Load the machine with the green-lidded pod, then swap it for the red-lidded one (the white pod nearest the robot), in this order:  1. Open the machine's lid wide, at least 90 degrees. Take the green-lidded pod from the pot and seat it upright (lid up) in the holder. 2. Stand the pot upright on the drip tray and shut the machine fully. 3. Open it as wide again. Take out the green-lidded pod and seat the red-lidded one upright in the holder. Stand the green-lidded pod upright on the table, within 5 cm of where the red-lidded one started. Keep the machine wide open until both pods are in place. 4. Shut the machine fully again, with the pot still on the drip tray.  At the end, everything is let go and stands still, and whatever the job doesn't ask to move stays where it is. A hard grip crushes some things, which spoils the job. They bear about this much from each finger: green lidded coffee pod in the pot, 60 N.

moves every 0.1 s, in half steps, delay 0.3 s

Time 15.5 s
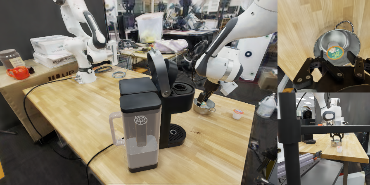C530 R593621423486598515423499436072e611474338

R496498502
R496498502
hold
hold
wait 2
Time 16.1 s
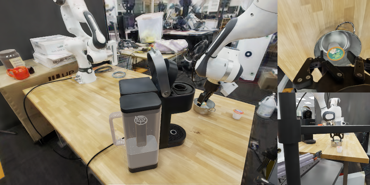C530 R594622424486598515424500435072e611475338

hold
R499500498500500500460
R500500500500500500460
R502500499500500500460
R502500499499500498460
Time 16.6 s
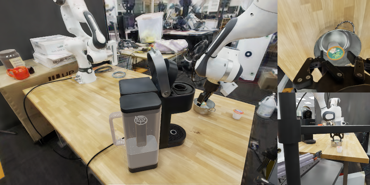C530 R593622424486598516424500435070e611475338

R502500499499500498460
R502500499499500498460
R502500499499500498460
hold
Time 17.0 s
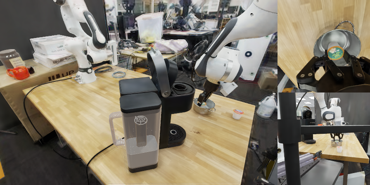C530 R593622424486598516424500435050e611475338

hold
hold
hold
R501476497
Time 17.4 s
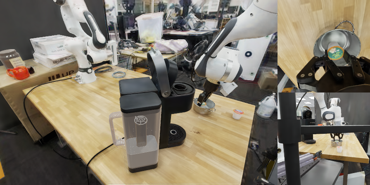C530 R593622424487598516424500435049e611475338

R499452498
R485408483498492501490
R470370465497484504490
R451342439496474506490
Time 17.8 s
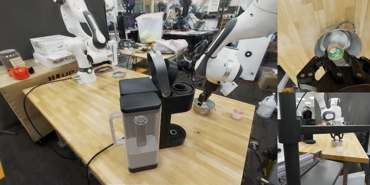C530 R594621425488598516424502435049e611474337

R440330415494466510490
R434332398491460509490
R438336392491458509490
R440340391493458508490
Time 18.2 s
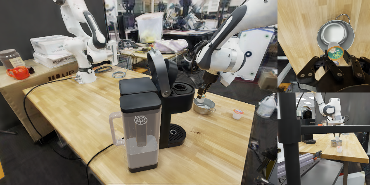C530 R590606425489598517431505428049e613467329

R441342393493456508490
R439346394493454508490
R440346396492452506490
R437352395492450506490
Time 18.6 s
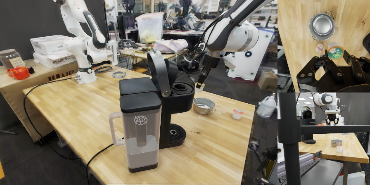C530 R579583415486598514448505415049e626454317

R433354395492446506490
R421364394494448505490
R411374392495448504490
R401408383497448504490
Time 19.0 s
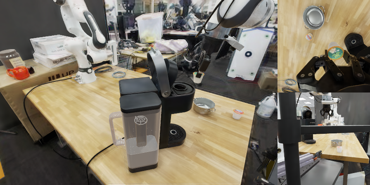C530 R569562402483598508470502405049e641448310

R394436380498450501490
R398476382500450500490
R403502389499450498490
R429528421499462498490
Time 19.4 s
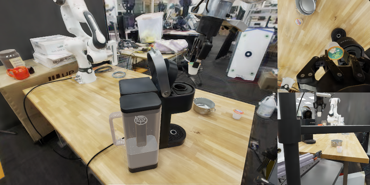C530 R556547389479598502490500400049e650446306

R450546451497476499490
R471536481498486501490
R481520498500492504490
R483504501499494507490
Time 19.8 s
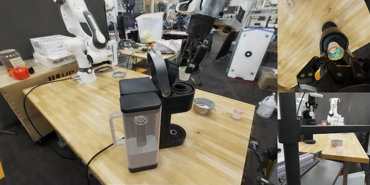C530 R541547370481598498514501401049e646446304

R485492501499494507490
R487490500499496507490
R487490500499496507490
R489492501498496505490
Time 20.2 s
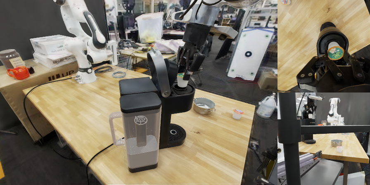C530 R540552369483598497516500401049e643446305

R494494501
R496496502
hold
hold
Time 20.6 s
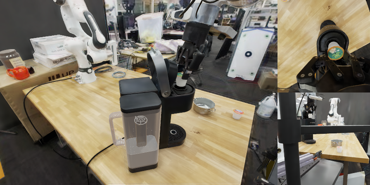C530 R538551369480598496518500402049e643446305

hold
hold
hold
hold
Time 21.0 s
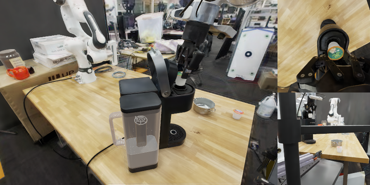C530 R538550369479598496518500402049e642446305

R500510500
R500516500
R500518500
R499520503
R499520503
R499518503
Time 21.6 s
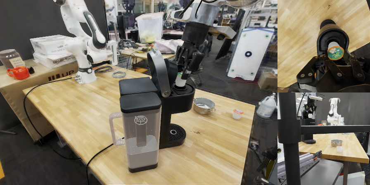C530 R538551369480598496518499402049e642446305

R499522503
R499524503
R500528500
R502528499
